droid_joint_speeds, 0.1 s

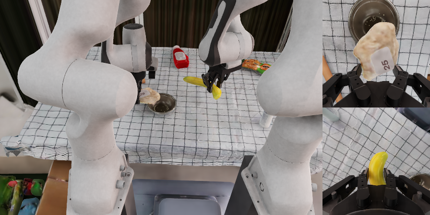R joints 10 30 3 -140 -7 171 125, 453 -136 145, 1 1 -100, -48 88 0, 36. L joints -16 40 4 -135 -22 174 56, 457 187 89, -1 1 -100, -100 3 1, 72. Camera -447 65 903, 71 2 -70, 2 -100 0

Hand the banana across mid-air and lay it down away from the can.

[-0.02, -0.01, 0.01, 0.00, -0.02, 0.00, 0.02, 1.00, 0.01, 0.00, 0.00, 0.00, -0.01, 0.00, 0.01, 0.62]
